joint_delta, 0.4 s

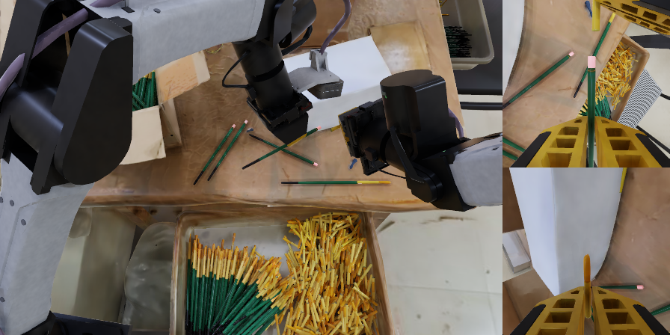R joints 30 114 48 23 -3 87, 389 -72 104, 60 41 -68, -57 -38 -73, 4. L joints -31 140 113 -68 26 23, 349 19 118, -28 -33 -90, -73 -53 42, 5. Camera 58 5 651, 39 12 -91, 14 -99 -7

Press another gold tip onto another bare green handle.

R500498502532500500496 L500501503503500500495
